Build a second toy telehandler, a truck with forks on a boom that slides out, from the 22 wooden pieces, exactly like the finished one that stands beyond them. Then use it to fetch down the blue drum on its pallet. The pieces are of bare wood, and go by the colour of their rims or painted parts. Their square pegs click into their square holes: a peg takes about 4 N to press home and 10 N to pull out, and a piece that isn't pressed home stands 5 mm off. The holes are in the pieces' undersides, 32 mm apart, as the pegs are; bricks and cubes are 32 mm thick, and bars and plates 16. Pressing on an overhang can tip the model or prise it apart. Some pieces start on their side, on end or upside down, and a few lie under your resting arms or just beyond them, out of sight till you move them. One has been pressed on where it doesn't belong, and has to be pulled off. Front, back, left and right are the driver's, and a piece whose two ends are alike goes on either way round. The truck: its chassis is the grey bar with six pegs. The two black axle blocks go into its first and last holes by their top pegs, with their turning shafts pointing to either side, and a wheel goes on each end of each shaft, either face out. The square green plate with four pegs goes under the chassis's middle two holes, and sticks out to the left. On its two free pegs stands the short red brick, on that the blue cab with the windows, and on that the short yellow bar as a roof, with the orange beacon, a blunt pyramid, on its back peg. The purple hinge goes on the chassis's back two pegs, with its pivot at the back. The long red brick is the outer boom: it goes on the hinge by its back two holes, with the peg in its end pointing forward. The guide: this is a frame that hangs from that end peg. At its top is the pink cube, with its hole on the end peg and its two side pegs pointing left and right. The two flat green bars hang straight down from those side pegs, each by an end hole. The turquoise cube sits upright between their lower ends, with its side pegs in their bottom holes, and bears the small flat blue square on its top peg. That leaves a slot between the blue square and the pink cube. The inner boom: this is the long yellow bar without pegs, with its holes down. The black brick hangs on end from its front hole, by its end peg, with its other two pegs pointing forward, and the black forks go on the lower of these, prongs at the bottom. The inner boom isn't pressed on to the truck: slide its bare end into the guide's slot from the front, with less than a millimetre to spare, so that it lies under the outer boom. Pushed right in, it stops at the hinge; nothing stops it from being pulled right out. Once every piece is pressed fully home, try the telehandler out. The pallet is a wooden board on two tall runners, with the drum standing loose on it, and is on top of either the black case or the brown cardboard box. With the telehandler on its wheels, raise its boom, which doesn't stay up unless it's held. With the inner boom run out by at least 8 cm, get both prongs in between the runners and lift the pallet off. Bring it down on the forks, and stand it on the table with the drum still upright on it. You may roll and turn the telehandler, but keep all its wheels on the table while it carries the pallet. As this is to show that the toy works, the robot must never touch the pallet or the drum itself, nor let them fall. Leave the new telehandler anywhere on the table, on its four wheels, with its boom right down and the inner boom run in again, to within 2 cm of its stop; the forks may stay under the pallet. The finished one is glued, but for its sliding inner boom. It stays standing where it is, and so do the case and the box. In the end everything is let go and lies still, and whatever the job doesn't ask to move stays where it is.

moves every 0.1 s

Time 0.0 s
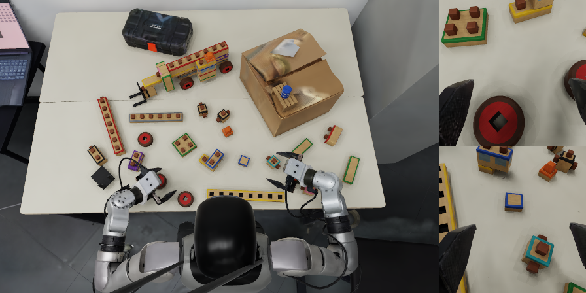C571 R534740318422549540538486591082e573718251 L451750309566557550557506418082e422720237

R491501501501494494500
R483501502502489488500
R477502502502485484500
R476503500501484483500
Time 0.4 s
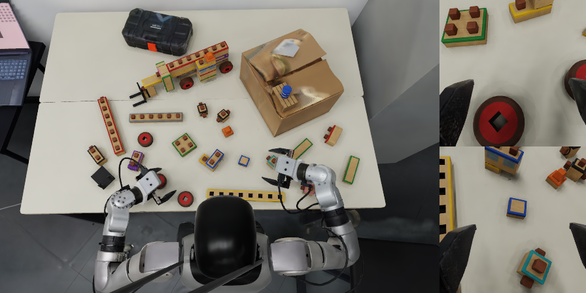C571 R529739319424555533526479594082e574717256 L451750309566557550557506418082e422720237

R476503500501484482500
R477503499501484482500
R478503499500484482500
R479503500500485482500
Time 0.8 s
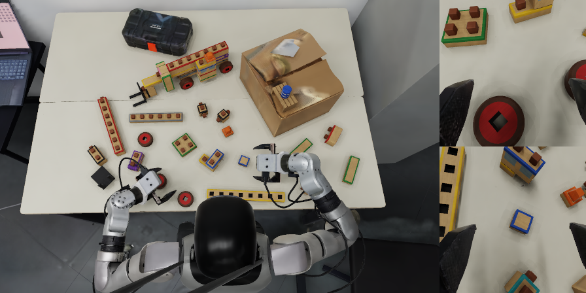C571 R518738320432571519498473596082e572713269 L451750309566557550557506418082e422720237

R480503501501485482460
R480503501501485482460
R479503501501485482473
R480504502501486481491
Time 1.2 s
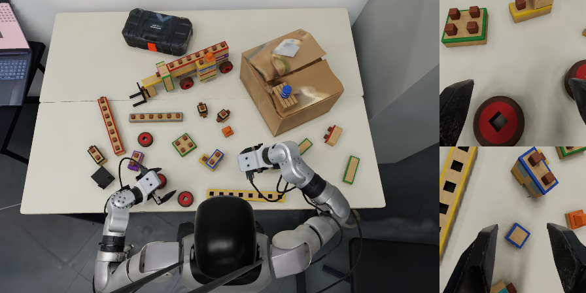C571 R509737320445583508473473592042e567708282 L451750309566557550557506418082e422720237

R481505503501486481500
R482505505502486481500
R482506506502486482500e473477529
R482506506503486482500e471475526
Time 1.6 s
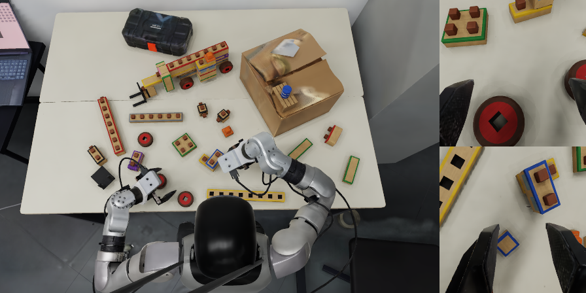C571 R501737322463593502450478584041e556703293 L451750309566557550557506418082e422720237

R481509505502486482500
R479511503501485483500
R483511507503487483500
R486510509504489485500e467482512
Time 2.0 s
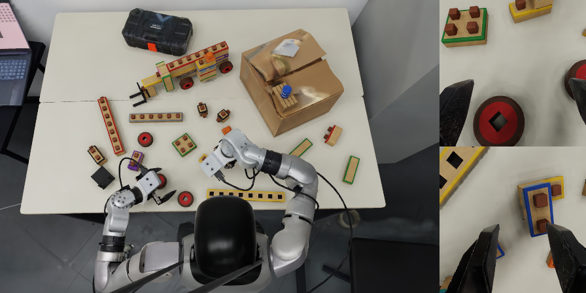C571 R493741321481598498432488572041e544698300 L451750309566557550557506418082e422720237

R489508509504491488500e473481508
R492507506502494491500
R492507504501495493500
R493504505502496494500
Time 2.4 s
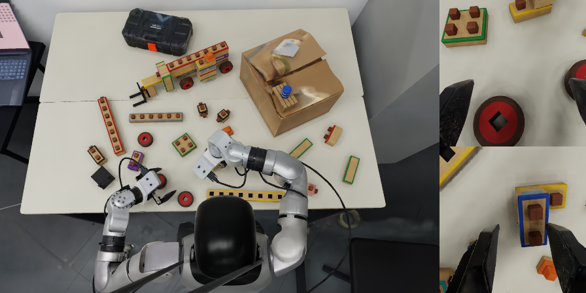C571 R489745322493600498424496565041e536694302 L451750309566557550557506418082e422720237

R494501506502496495500
R495501507503496496500e485487501
R494500508503496496500e485486501
R494501505502497496500
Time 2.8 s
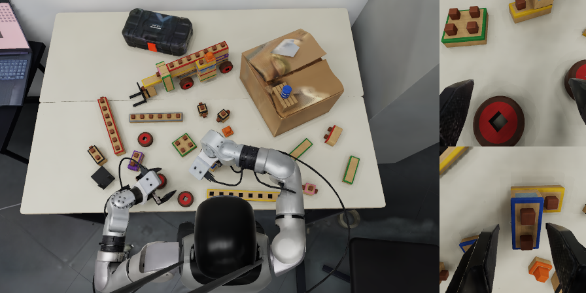C571 R487746323498600500420499560041e532692302 L451750309566557550557506418082e422720237

R495502503501499497500
R498498505
R499495505
R498494504
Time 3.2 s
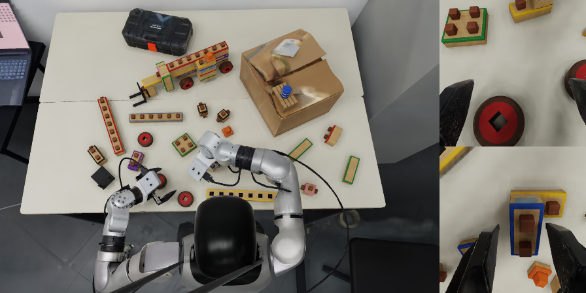C571 R487748323500600499420501560041e530692302 L451750309566557550557506418082e422720237

R498494504
R498495504
R499497503
R499498502
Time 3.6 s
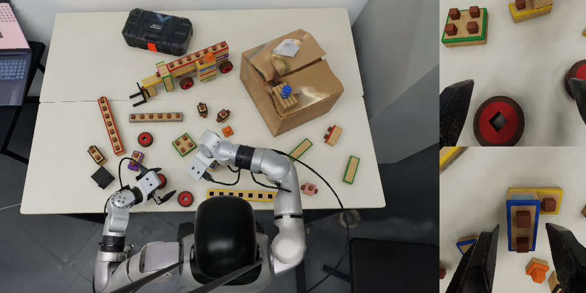C571 R486747324500600501420500560041e529691302 L451750309566557550557506418082e422720237

hold
hold
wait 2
R499508500
R498517499
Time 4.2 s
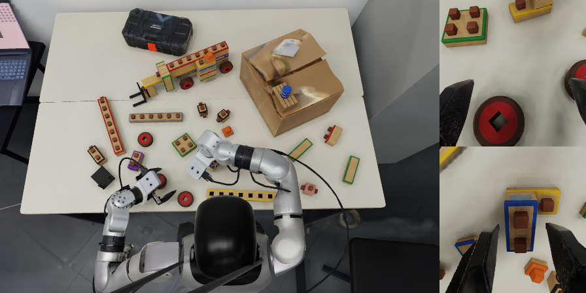C571 R486748323500600500420500560041e529692302 L451750309566557550557506418082e422720237

R500522499
R502521501
R502516503
R502514503
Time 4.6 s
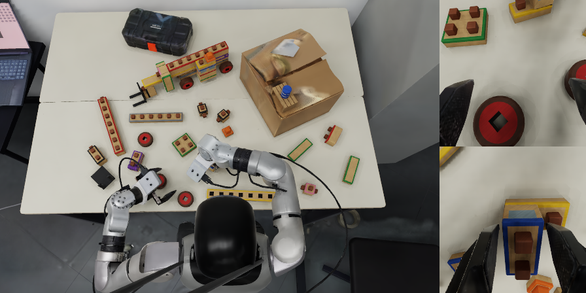C571 R485754323500600500420500561041e528695302 L451750309566557550557506418082e422720237

R502510502
R502509501
R502505501
R502504501e500497500
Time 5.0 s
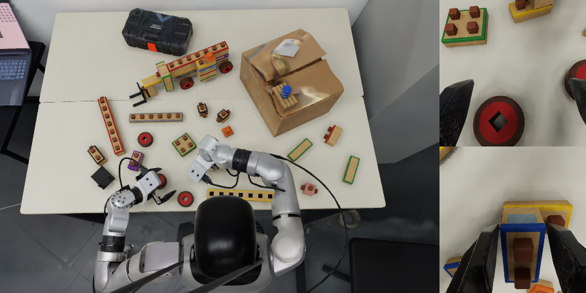C571 R485756323500600500420500560040e527696301 L451750309566557550557506418082e422720237

R502504501500500500460
R502504500499500500460
R502503499499500500469
R502503499500500500469
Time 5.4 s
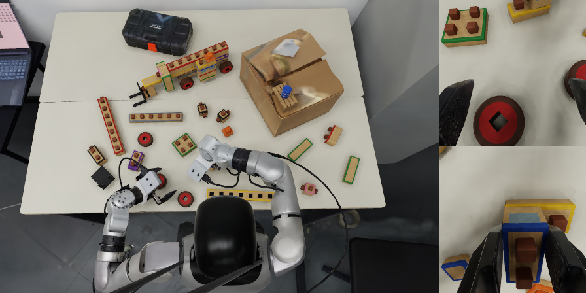C571 R485756324500600501420499560031e527695302 L451750309566557550557506418082e422720237

R502503499500500500469
R502493499
R501483499
R504470497500499506490
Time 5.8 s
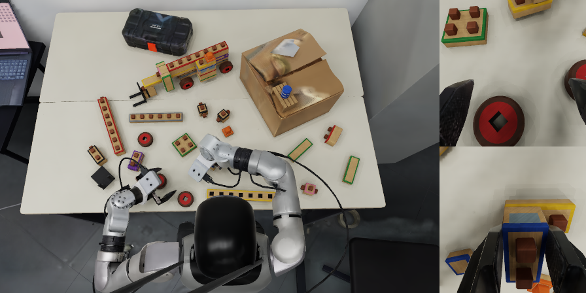C571 R486753324499600501420498560031e529694302 L451750309566557550557506418082e422720237

R506462496500499513490
R504471494500498512490
R499472491500496515490
R502469492501496518490
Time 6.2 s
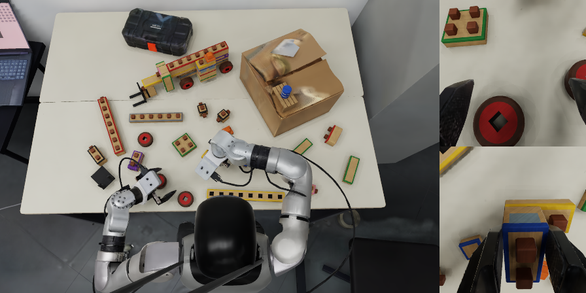C571 R490743323485599502421487560031e541689301 L451750309566557550557506418082e422720237

R507467492501497522490
R504469488501495523490
R504472489501495524490 L511489501498503493500
R504474490502495524490 L521478502496507486500
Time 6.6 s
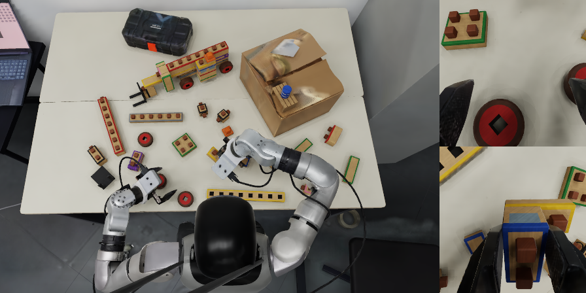C571 R496734321460592502427467560031e556688295 L453749310569555548556503417082e422721238

R504476490502495524490 L528473502494509480500
R504477490502495524490 L527474500493510479500
R505480491502495524490 L525479499491510479500
R506481491503495524490 L525480500491510479500
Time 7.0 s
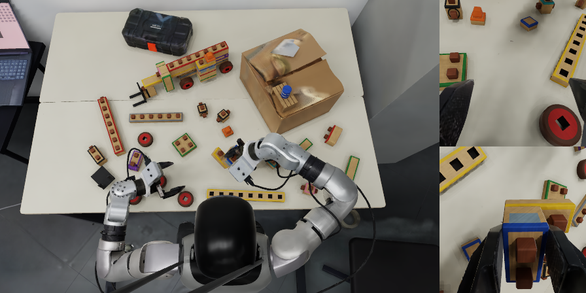C571 R500729319438578502436448557031e567690287 L462739311585539536544486411082e422722245

R507482492503495524490 L525482500492510479473
R508483493503496524490 L524483500492510479473
R508484494503496524490 L525484500492510479485
R510484494503497524490 L527484500492511479500
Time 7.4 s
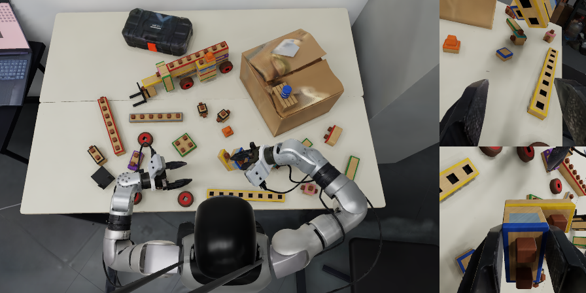C571 R504726316419559500450432554031e572693281 L471733312595519523528470409057e424726253

R511484494503497524490 L531485500492511479500
R512485495503498524490 L533485501492511479500
R512486495503498523490 L536486500493510480500
R511488496503498521490 L534488500494510482500
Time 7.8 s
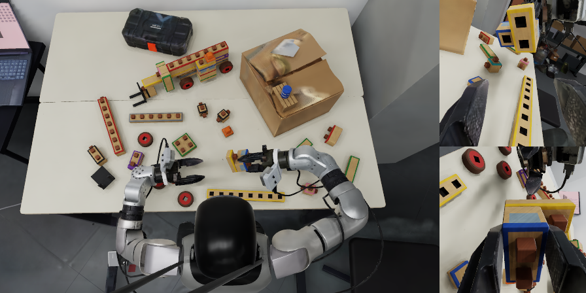C571 R508723314407536500469421552031e574697277 L483729313599495512509458410057e430730259

R509491496502498516490 L528490500495508487500
R505493498502499509490 L523493500496506490500
R503495500501500504490 L521494499497505492500
R501496500 L519494499498505493500
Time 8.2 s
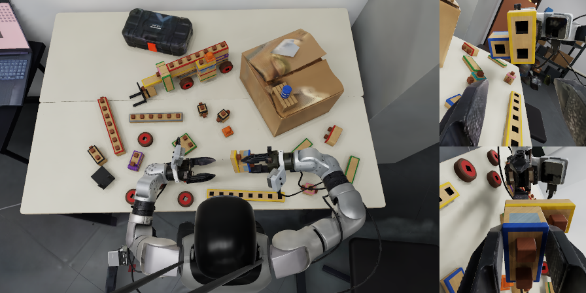C571 R510722314404527499477417551031e573700277 L491727313599484506498453412057e435733263

R501497500 L516494500499504494500
R500497499 L514495500499504495500
R500497500 L513495499499503495500
R500497500 L512495499500503496500
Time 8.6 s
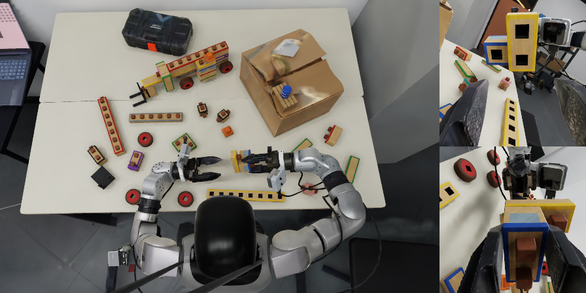C571 R510722314404526499477417551031e573700277 L495726313598479504494452413057e438734264

R500498500 L511494499500503496500
L511494500500503496500
L509495499500503497500
L507495499500503498500
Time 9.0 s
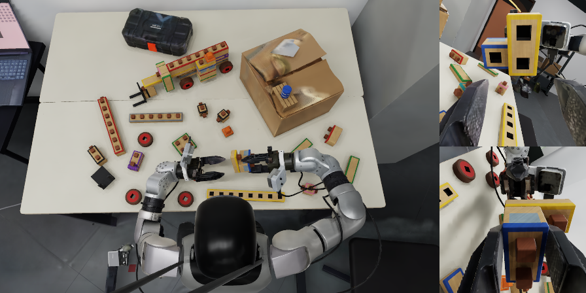C571 R510722314403526499477417551031e573700277 L497726313597476503491451413057e440735265

L504496498
L504495498
L504495498
L504495498
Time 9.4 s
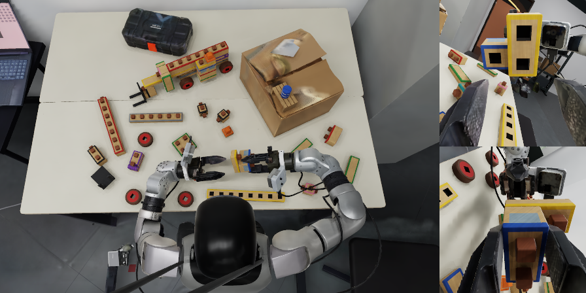C571 R510722314403526499478417551031e573700277 L497726313597476503490451413057e440735266

L503496498
L502498499
hold
hold
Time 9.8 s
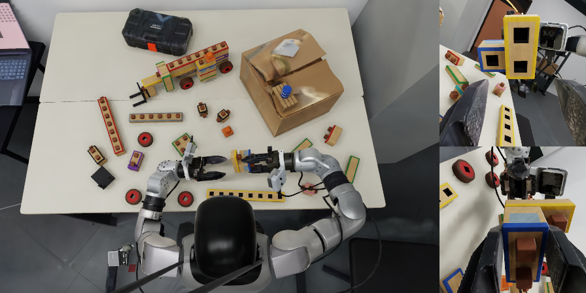C571 R510722314403526499478417551031e573700277 L498725313597475501489451413057e441735266

hold
hold
L507498500
L513497501
L513497501500499501500
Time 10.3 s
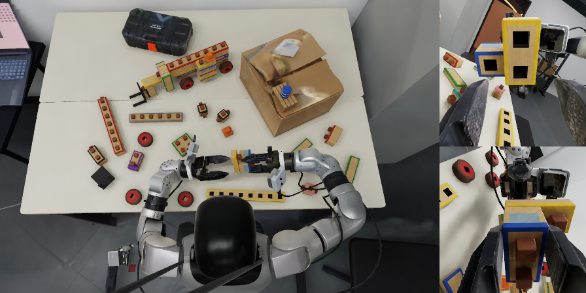C571 R510722314403526499478417551031e573700277 L500724313597474501488452413057e442735267

L511499501
L510499500
L510499500
L509499500
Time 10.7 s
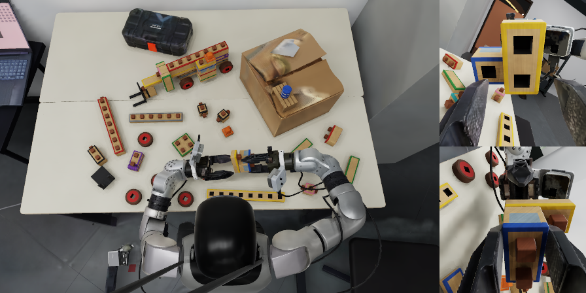C571 R510722314403526499478417551031e573700277 L504723313597475502489451413057e443735267

L508499500
L508499500
L507500500
L504501500
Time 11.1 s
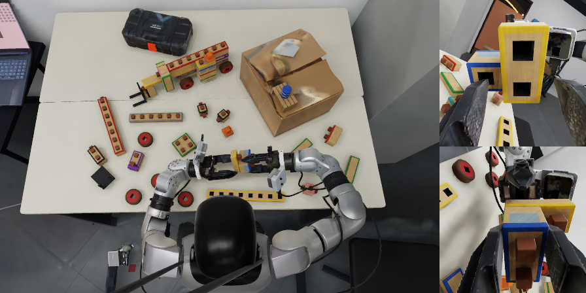C571 R510722314403526499478417551031e573700277 L507722313597475502489451413057e445736268

L502502500
L501502500500500501460
L501502500500500501460
L501502500500500501460
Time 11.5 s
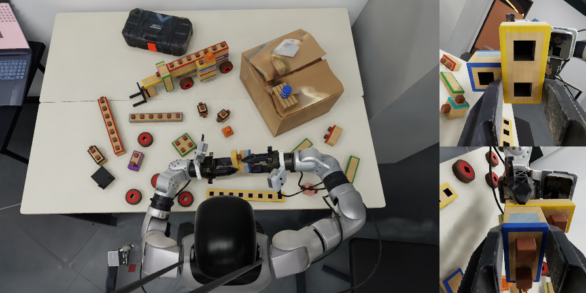C571 R510722313403526499478417551031e573700277 L507722313597475502489451413031e445736268

L500501500500500501469
L500501500500500500469
L500501500500500500470
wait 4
R502499502501501500490 L498502501500499501490
R504499503 L497504502499498501490
R504499504 L497504503
R504498504501502500490 L495506503499498502490
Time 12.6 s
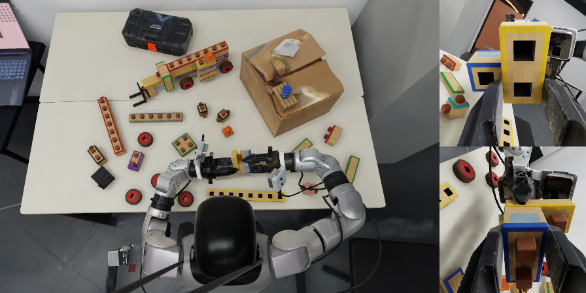C571 R510722313403525499478417551031e573700277 L507723313597475502489451413031e445736268

R505498505501503500490 L494507504499497502490
R505498506501504500490 L493507505499497502490
R506498506501503499490 L493508505498497503490
R506498506501503499490 L493508505498497503490
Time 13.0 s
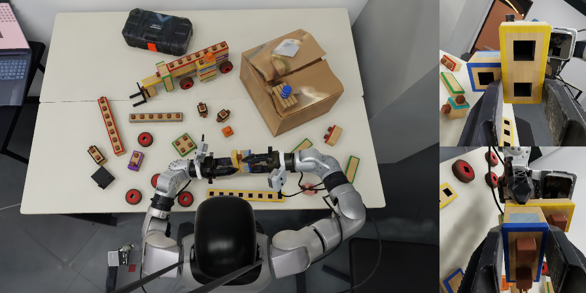C571 R510722314403525499478417551031e573700277 L507723313597475502489452413031e445736268

R506498506501503499490 L493508504498497503490
R506498506501503499490 L493508504498497503490
R506498506501503499490 L493508504498497503490
R506497506501503499490 L493508504498497503490
R506497506501503499490 L493508504498497503490
R505497505501503500490 L493507504498497503490
R505497505501503500490 L493507504498497503490
R505497505501503500490 L493507504499497503490
R505497505 L493507504499497502490
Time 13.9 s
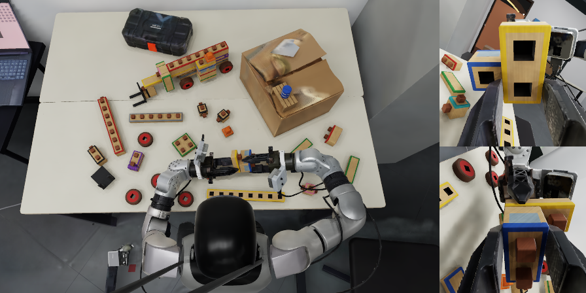C571 R510722314403525500478417551031e573700277 L507723314597475502490451413031e445736268

R505497505 L493507504499497502490
R505497505 L493508504498497502490
R505497505 L493508504498497502490
R504498504 L494506503498498502490
R503498504501502500490 L495505503
R505498505 L493507504498498502490
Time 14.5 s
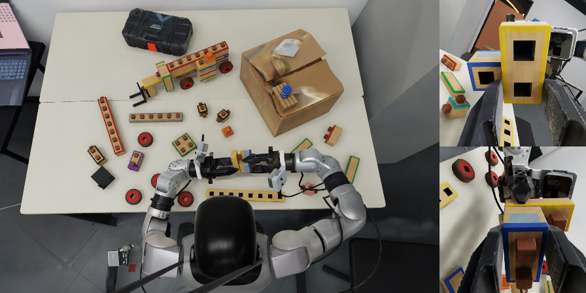C571 R510722314403525500478417551031e574700277 L507723313597475502489451413031e445736268

R507498507 L492509506498497503490
R507498507 L492509506498497503490
R503497504 L495506503
L497502501
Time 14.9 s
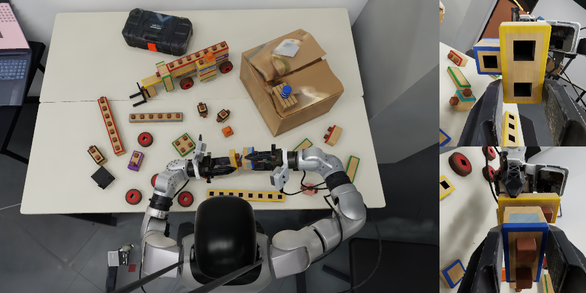C571 R512721316403525502479417551031e574700277 L506725315597478504492450414031e444735268

R500499500501501499490 L497502501
R500499499501502498490 L497501501499497502490
L497501501500497502490
R500503499
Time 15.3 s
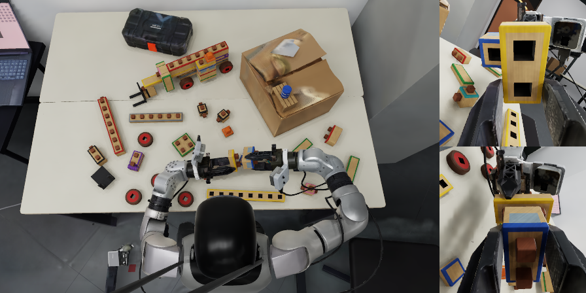C571 R512721316404526505480416551031e574699276 L505726315598480506495449414031e444736267

R500502500
R500502500500498498490 L500499501501501500490
R500502500
hold
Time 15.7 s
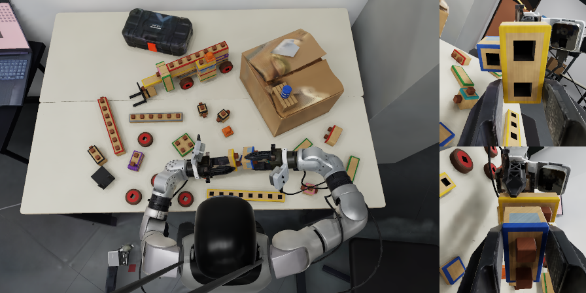C571 R512721316404528503477416550031e574699276 L505725315598479506495450414031e444735267

R500500499499500502490 L500501500499500499490
R500499500499501504490 L500501500499499498490
R500499500500501503490
hold
